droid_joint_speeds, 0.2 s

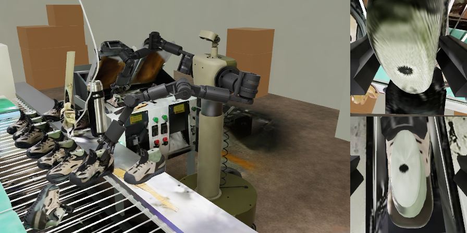R joints 21 43 -29 -79 67 89 110, 471 -711 247, 18 -62 -76, -98 -21 -6, 77. L joints -13 104 79 -32 30 -39 -57, 733 157 141, 59 5 -81, -34 92 -20, 49. Camera 863 1675 897, -32 -88 -34, -94 34 0

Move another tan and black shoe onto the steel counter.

[0.00, 0.00, 0.00, 0.00, 0.00, 0.00, 0.00, 0.01, -0.14, -0.02, -0.07, -0.21, -0.04, 0.01, 0.20, 0.90]
